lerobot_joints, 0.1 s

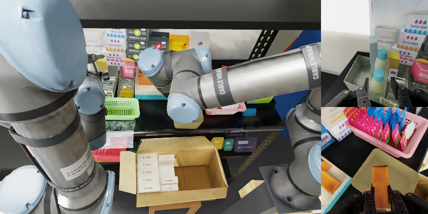R joints -17 -105 -109 -78 68 136, 349 -48 101, 26 -43 -87, -86 -52 0, 25. L joints -94 -96 -156 41 105 -10, 435 304 174, 84 20 -50, 23 -97 0, 47. Camera -175 125 725, 62 -11 -78, -11 -99 6
{"right_j1.pos": -16.6, "right_j2.pos": -104.7, "right_j3.pos": -108.7, "right_j4.pos": -77.8, "right_j5.pos": 68.4, "right_j6.pos": 135.9, "right_grip.pos": 28, "left_j1.pos": -94.3, "left_j2.pos": -96.4, "left_j3.pos": -155.7, "left_j4.pos": 40.7, "left_j5.pos": 105.2, "left_j6.pos": -9.5, "left_grip.pos": 54}

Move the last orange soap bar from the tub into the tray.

{"right_j1.pos": -16.7, "right_j2.pos": -105.5, "right_j3.pos": -108.2, "right_j4.pos": -74.1, "right_j5.pos": 65.4, "right_j6.pos": 127.1, "right_grip.pos": 0, "left_j1.pos": -94.3, "left_j2.pos": -96.4, "left_j3.pos": -155.7, "left_j4.pos": 40.7, "left_j5.pos": 105.2, "left_j6.pos": -9.5, "left_grip.pos": 53}
